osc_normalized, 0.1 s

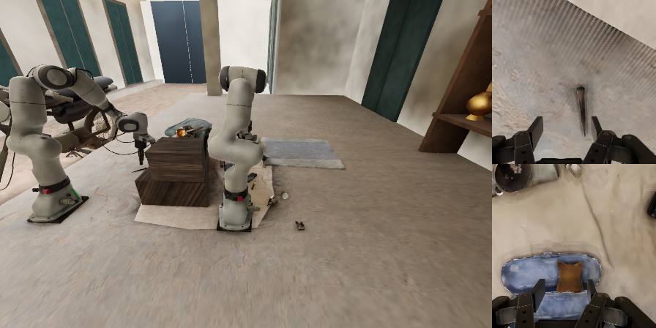R 517 -478 53, 0 0 -100, -98 21 0, 58. L 408 251 54, -11 19 -98, -85 -53 -1, 65. Camera -814 -565 745, 87 5 -49, 5 -100 0

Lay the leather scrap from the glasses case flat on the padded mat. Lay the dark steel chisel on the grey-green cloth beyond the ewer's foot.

[0.000, 0.000, 0.000, 0.000, 0.000, 0.000, -0.32, -0.017, -0.002, -0.007, 0.000, 0.000, 0.006, -0.48]
